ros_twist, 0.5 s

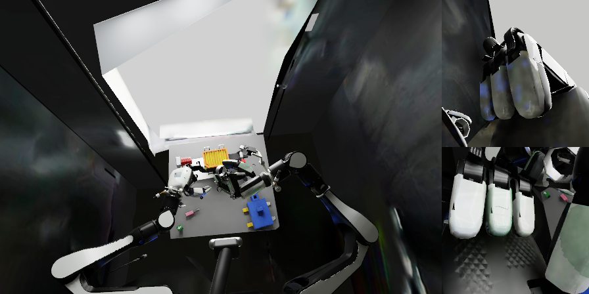R 373 13 376, 49 63 -60, 82 -57 7, 34, tips 47 98 70, 52 41 77, 23 78 2, 36 76 -13, 48 75 -28. L 395 76 222, 24 -94 -23, 97 23 7, 56, tips 29 -116 67, 34 -38 74, 9 -85 -1, 27 -83 -16, 40 -82 -29. Camera 74 8 1189, 43 0 -90, -4 -100 -2

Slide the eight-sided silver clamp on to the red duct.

right_twist: {linear: {x: 0.005, y: -0.007, z: -0.003}, angular: {x: 0.18, y: 0.47, z: 0.01}}
right_gripper: {position: 0.000}
right_thumb: {thumb_x: 0.000, thumb_y: 0.000, thumb_z: 0.000}
right_index: {index_x: 0.000, index_y: 0.000, index_z: 0.000}
right_middle: {middle_x: 0.000, middle_y: 0.000, middle_z: 0.000}
right_ring: {ring_x: 0.000, ring_y: 0.000, ring_z: 0.000}
right_little: {little_x: 0.000, little_y: 0.000, little_z: 0.000}
left_twist: {linear: {x: -0.030, y: -0.054, z: -0.001}, angular: {x: -0.22, y: 0.02, z: 0.00}}
left_gripper: {position: 0.053}
left_thumb: {thumb_x: 0.000, thumb_y: 0.000, thumb_z: 0.000}
left_index: {index_x: 0.000, index_y: -0.002, index_z: 0.000}
left_middle: {middle_x: 0.000, middle_y: 0.000, middle_z: 0.000}
left_ring: {ring_x: 0.000, ring_y: 0.000, ring_z: 0.000}
left_little: {little_x: 0.000, little_y: 0.000, little_z: 0.000}
